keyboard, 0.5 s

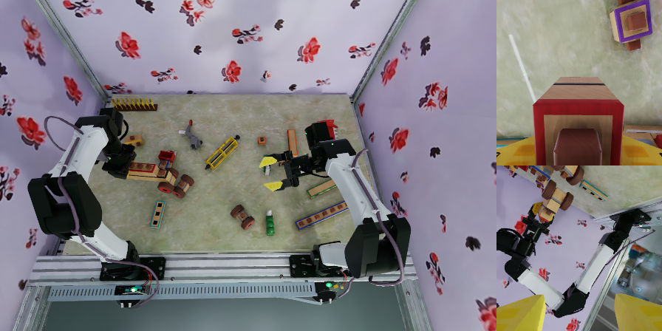R 65 676 343, -92 38 -7, 25 44 -86, 48. L -396 798 416, -7 100 -2, 17 3 98, 31. Camera 912, 2 88 48, 100 -2 0

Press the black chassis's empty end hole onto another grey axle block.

L> d71 r8 w2 i1 e7 j3 x31
